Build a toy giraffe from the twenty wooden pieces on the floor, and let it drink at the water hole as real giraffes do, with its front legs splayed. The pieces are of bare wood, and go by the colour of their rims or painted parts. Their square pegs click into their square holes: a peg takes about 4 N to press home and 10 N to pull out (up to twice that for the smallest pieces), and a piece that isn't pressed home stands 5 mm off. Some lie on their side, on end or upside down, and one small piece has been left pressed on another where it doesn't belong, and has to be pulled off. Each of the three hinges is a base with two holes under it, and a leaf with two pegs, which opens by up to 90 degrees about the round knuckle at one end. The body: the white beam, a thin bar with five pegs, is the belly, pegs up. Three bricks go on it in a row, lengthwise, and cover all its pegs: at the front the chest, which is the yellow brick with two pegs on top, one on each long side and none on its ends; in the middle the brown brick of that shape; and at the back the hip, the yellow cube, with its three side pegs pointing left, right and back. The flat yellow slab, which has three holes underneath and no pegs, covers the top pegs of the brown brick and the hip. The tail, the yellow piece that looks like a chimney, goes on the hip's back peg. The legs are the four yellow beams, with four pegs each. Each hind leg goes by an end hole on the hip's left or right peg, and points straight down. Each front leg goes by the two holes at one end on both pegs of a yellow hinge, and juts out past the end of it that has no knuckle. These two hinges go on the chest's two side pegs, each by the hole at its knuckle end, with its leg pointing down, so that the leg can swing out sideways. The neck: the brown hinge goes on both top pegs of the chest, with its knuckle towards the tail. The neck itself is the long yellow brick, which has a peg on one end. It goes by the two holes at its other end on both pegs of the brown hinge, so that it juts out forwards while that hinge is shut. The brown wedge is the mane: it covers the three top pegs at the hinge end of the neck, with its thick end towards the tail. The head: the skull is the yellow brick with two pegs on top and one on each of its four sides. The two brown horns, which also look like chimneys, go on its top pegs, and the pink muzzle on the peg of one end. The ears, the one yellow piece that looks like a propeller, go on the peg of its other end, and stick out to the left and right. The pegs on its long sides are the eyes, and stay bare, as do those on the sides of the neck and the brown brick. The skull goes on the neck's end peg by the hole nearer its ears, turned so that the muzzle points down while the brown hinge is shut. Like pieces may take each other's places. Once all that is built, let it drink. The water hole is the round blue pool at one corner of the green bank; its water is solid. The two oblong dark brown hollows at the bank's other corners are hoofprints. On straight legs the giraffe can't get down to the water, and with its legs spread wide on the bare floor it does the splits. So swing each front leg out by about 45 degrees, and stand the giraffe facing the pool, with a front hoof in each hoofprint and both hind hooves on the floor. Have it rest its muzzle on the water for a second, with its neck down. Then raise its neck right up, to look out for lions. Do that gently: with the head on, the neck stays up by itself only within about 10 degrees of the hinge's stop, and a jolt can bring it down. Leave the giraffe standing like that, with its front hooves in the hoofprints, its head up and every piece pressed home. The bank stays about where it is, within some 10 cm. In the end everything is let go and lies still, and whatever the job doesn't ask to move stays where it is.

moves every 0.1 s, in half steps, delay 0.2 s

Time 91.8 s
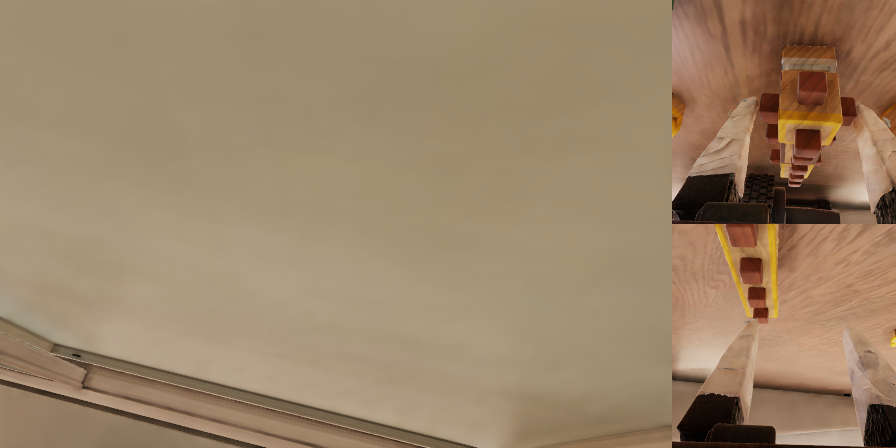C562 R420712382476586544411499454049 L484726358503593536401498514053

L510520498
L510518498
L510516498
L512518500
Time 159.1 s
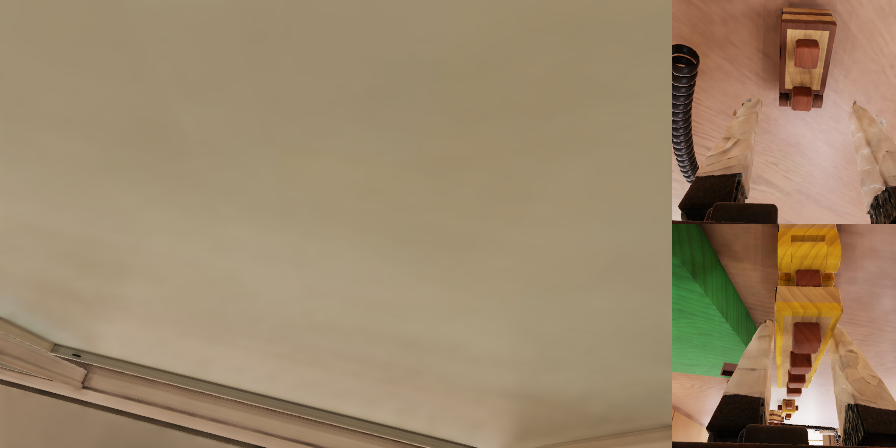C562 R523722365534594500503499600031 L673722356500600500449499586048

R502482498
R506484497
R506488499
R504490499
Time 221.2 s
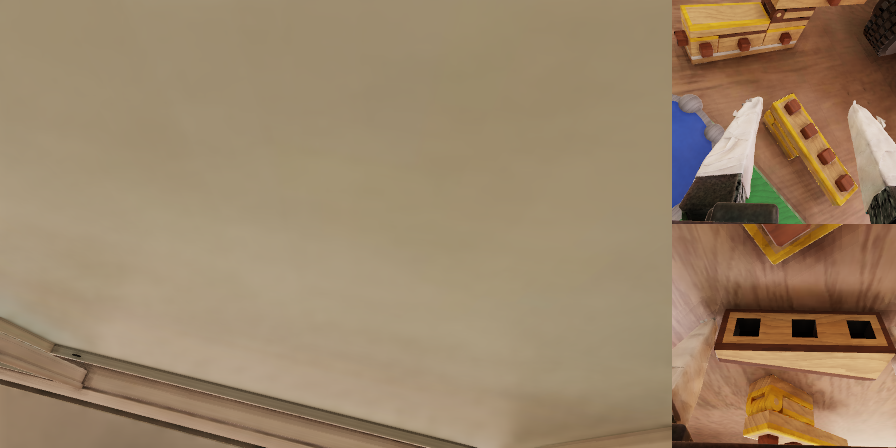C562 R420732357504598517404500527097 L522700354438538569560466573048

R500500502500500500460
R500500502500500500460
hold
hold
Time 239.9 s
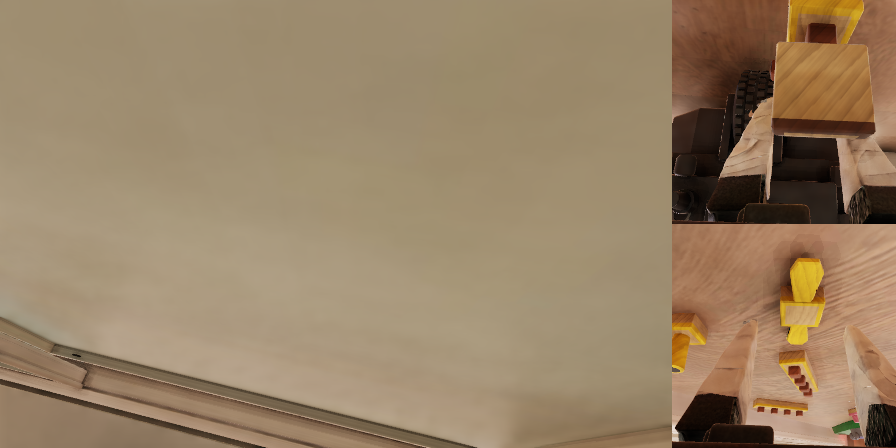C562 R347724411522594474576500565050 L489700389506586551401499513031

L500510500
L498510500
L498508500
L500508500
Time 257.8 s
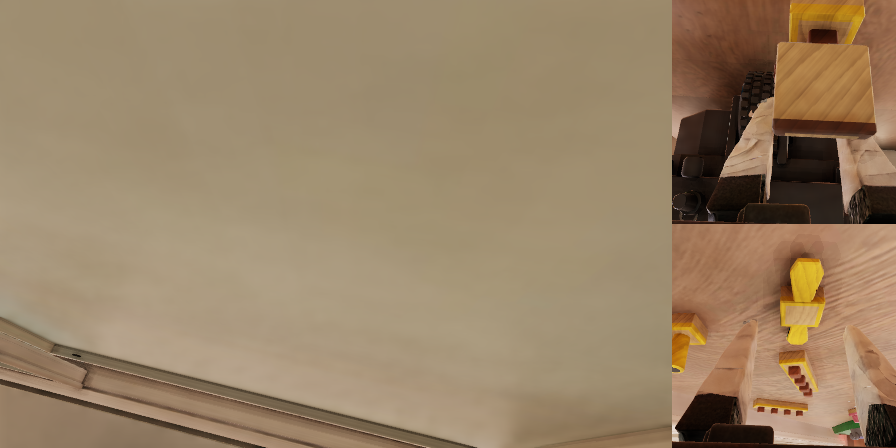C562 R347724411522594474576500565050 L489700389507585552401499516031

hold
hold
hold
hold
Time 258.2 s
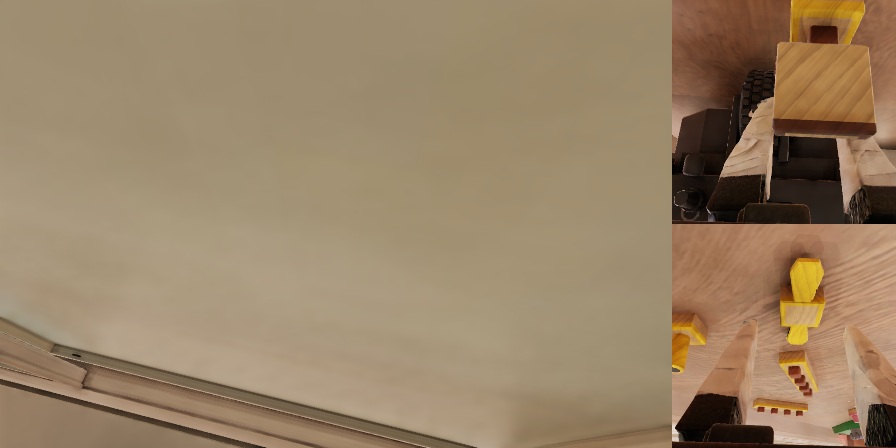C562 R347724411522594474576500565050 L489700389508585552401499516031

L502504498
L503508495500498500490
L503510495
L502510500
L502512502
L500510502
L502508502
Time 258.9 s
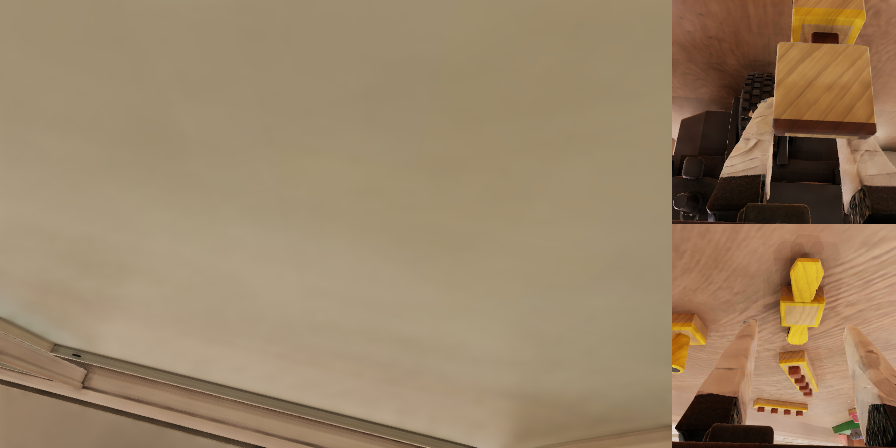C562 R347724411522594474576500565050 L489701388507586551401499515031

L501506504
L500506502
L500504502
L500504502
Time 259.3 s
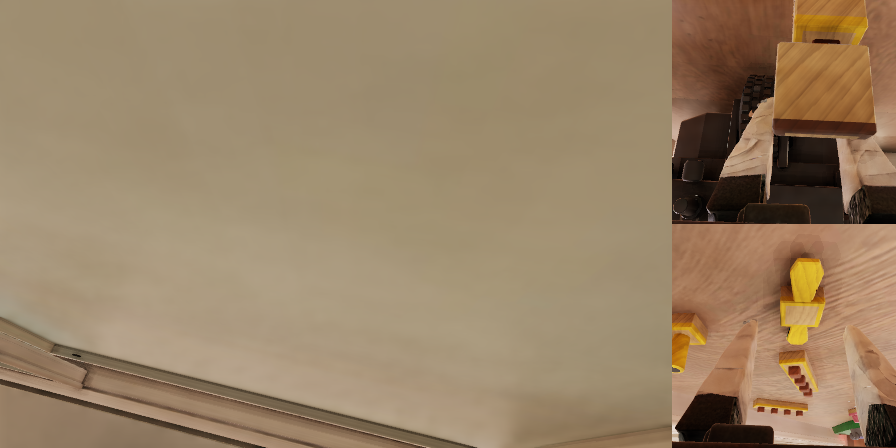C562 R347724411522594474576500565050 L489701388507586551401499515031

hold
hold
hold
hold
L496500501
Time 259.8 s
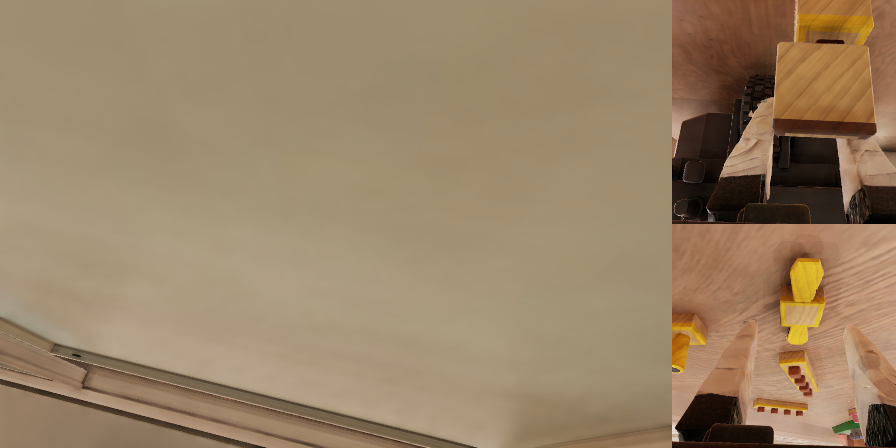C562 R347724411522594474576500565050 L489702389507585552401499515031

L496502501
L498504500
L500504500
L502504500
L502504500
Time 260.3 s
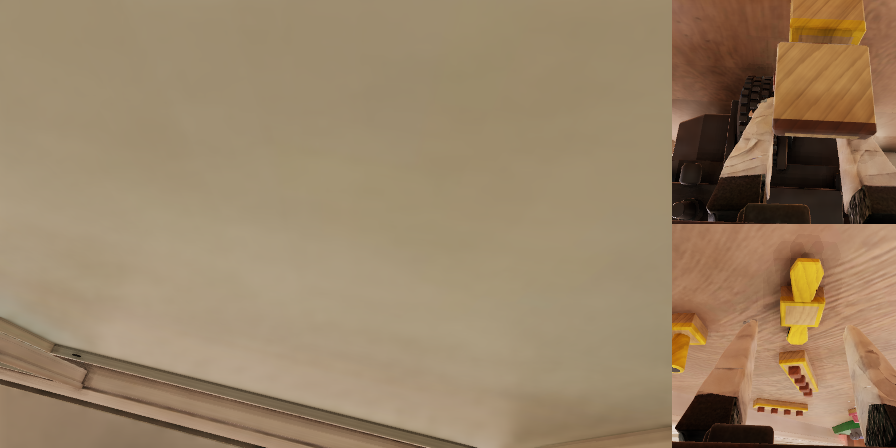C562 R347724411522594474576500565050 L489702389507586551401499515031

L500504502
L500506502
L502508502
L502510502
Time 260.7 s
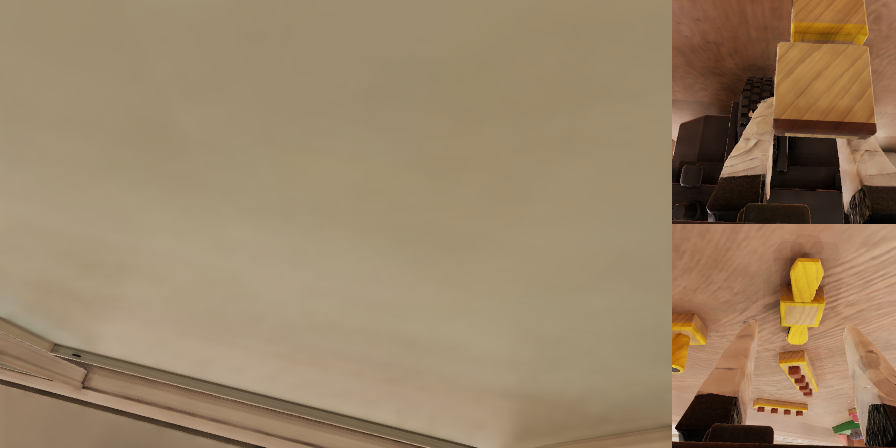C562 R347724411522594474576500565050 L489703389507585552401499515031

L502514500
L502514500
L504514499
L506514499
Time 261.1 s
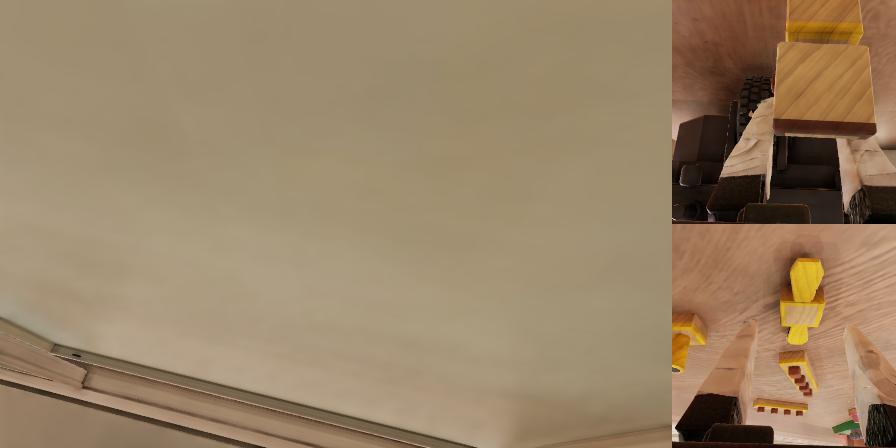C562 R347724411522594474576500565050 L488703389507585552401498516031

L506514499
L506514499
L506514499
L506514499
L506514499
L506514499
L506514499
L506512499
L506512499
L506512499
L501492508
L497470515500498498490
L496476513
L500490508
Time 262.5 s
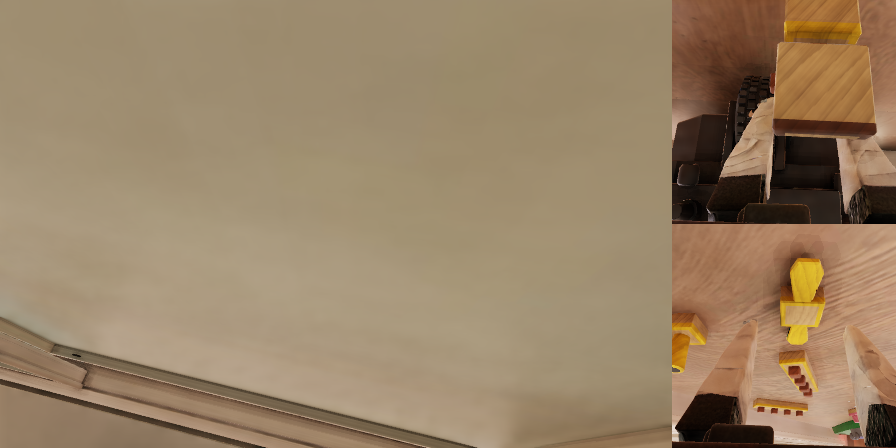C562 R347724411522594474576500565050 L488702389507585552401499514031

hold
L502502502
L500502502
hold
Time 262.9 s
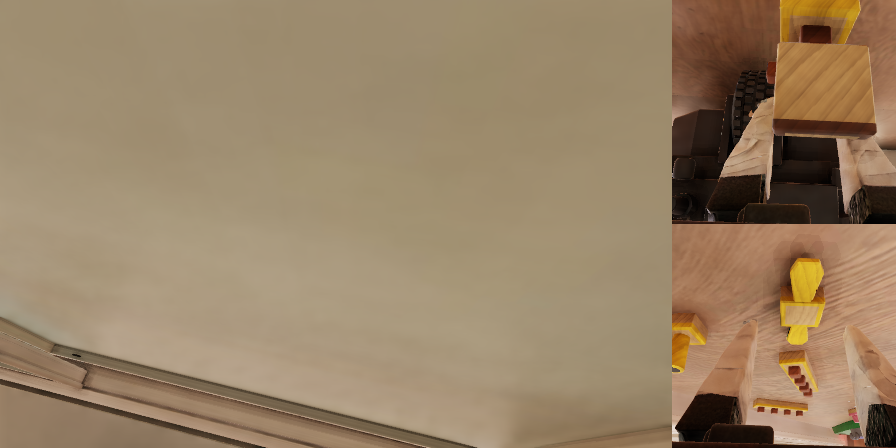C562 R347724411522594474576500565050 L488701390506585552401499514031

L500500502
hold
L498496500
L498494500
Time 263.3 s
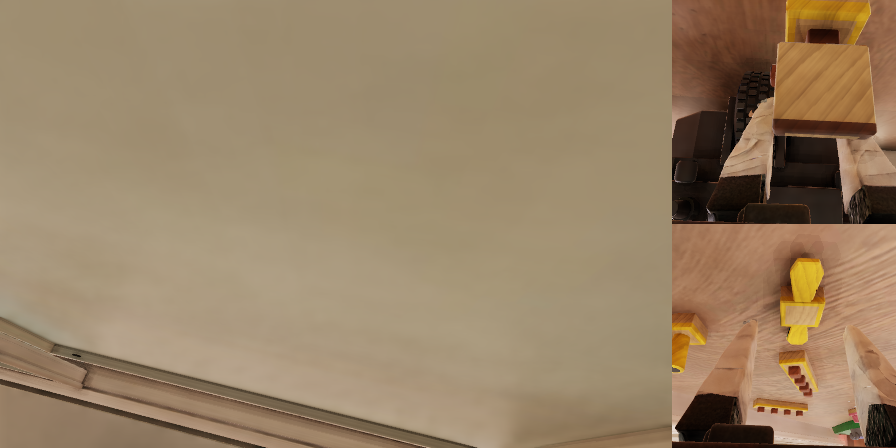C562 R347724411522594474576500565050 L489702391507585552401499515031

L498494498
L500496498
hold
L498498500502502500490
L498498500
L496500501
L500502502
hold
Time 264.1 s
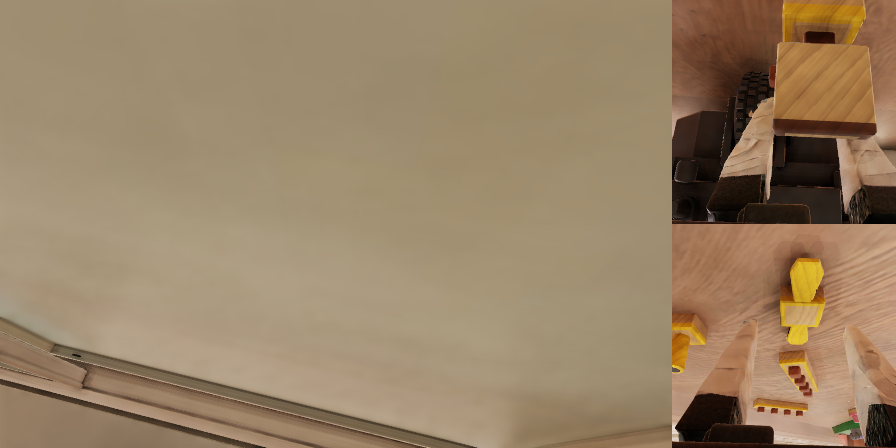C562 R347724411522594474576500565050 L488702391507585552401499515031

L500504502
L500504502
L500504502
L500504502
L500506500
L500508500
L500510500
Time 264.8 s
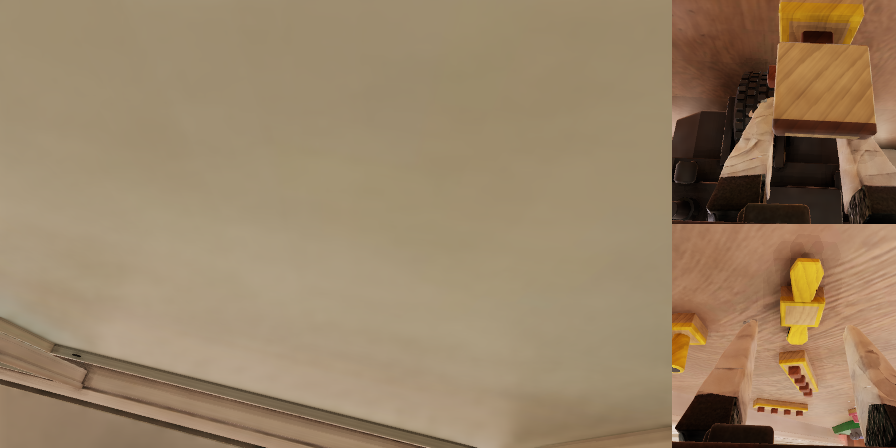C562 R347724411522594474576500565050 L488702391507585553401499516031

L500506500
hold
hold
hold
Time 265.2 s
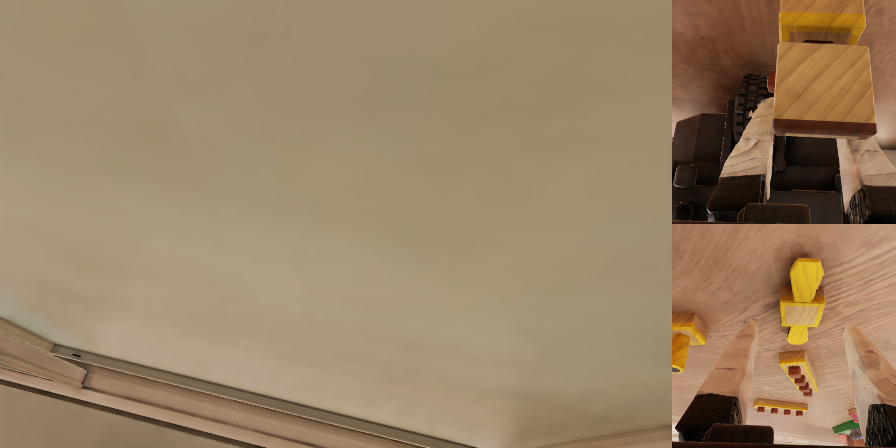C562 R347724411522594474576500565050 L488703391508585553401499516031

L502514498496502499490
L506522497493500497490
L507524497493500497490
L507526495493498497490
L509532494493498495490
L513536493493498495490
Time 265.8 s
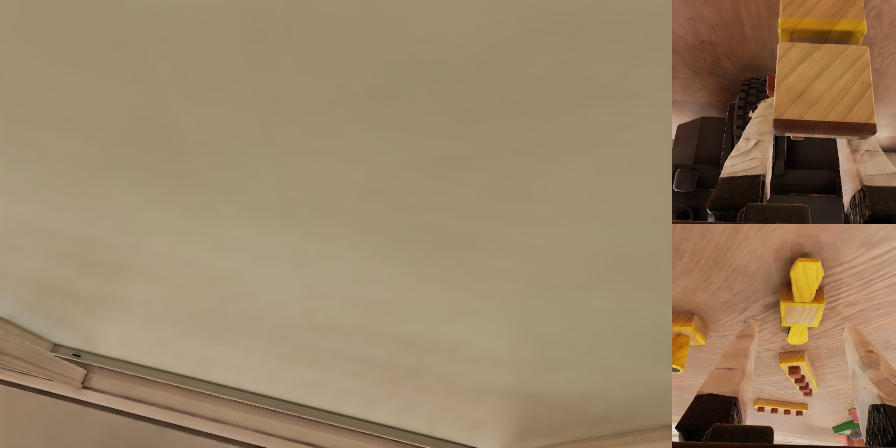C562 R347724411522594474576500565050 L488704391508585552401499517031

L515536491493498495490
L515534491493498493490
L515532491493498493490
L513528495501498494490
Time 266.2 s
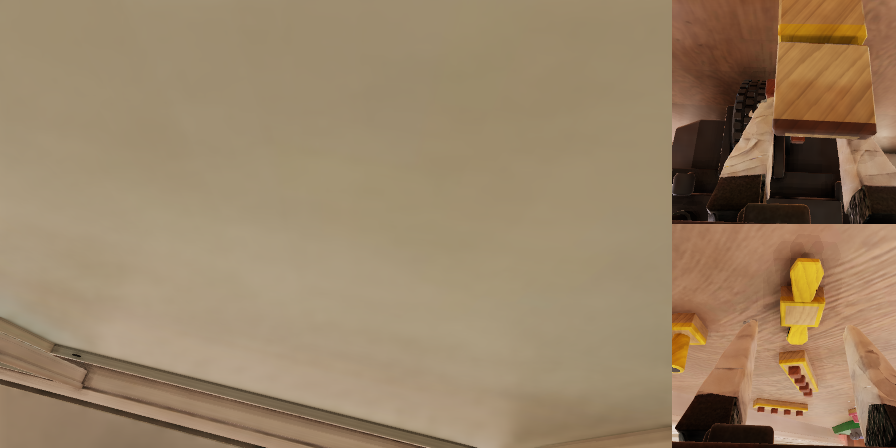C562 R347724411522594474576500565050 L488705391507586551401498517031

L513526495507498493490
L515526495505498493490
L513528495499498494490
L511524494493498495490
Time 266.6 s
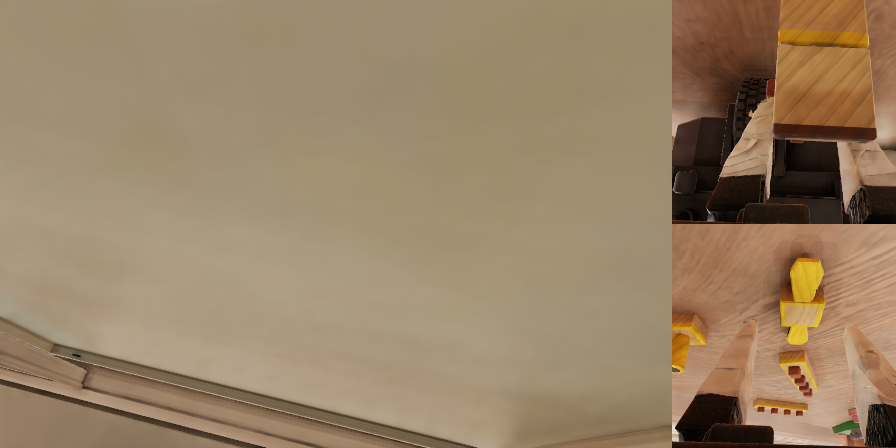C562 R347724411522594474576500565050 L488705391508584554401499517031

L509522494489498498490
L509522494491498498490
L506522491491496498490
L508522490493498497490
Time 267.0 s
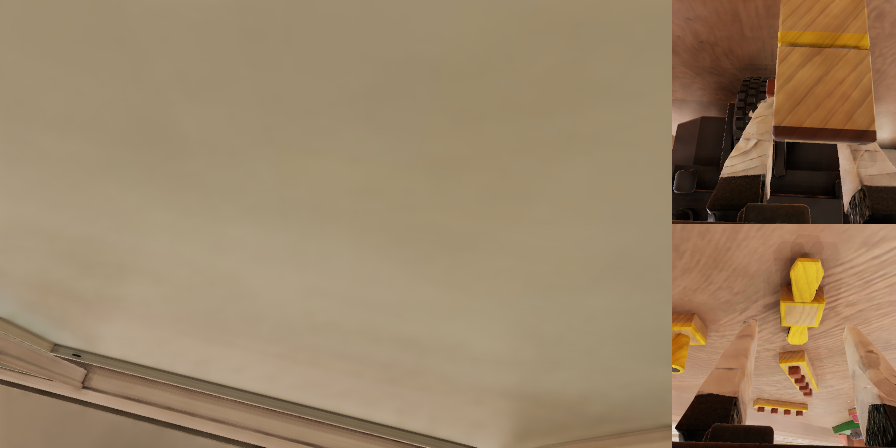C562 R347724411522594474576500565050 L488705391508584553401499517031

L506522489493496497490
L506522489493496497490
L506522489493496497490
L506522489493498497490
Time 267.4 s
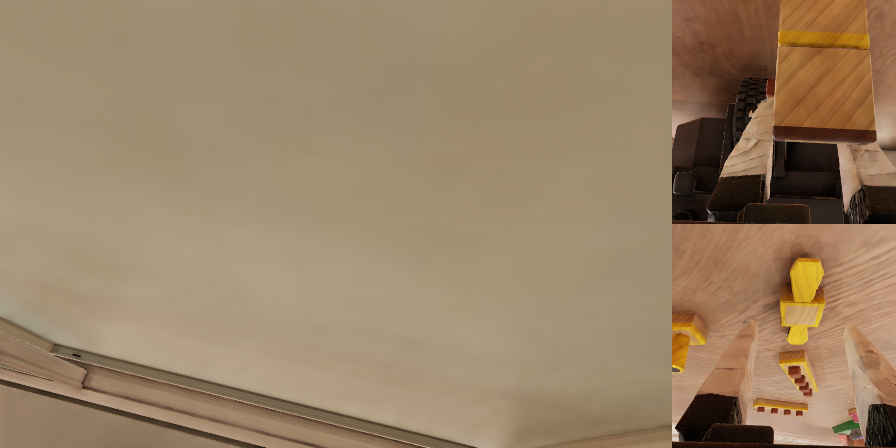C562 R347724411522594474576500565050 L488705391508584553401499517031

L506522489493498497490
L508522490495498495490
L508522490495498495490
L508522490493498497490
L508522490493496497490
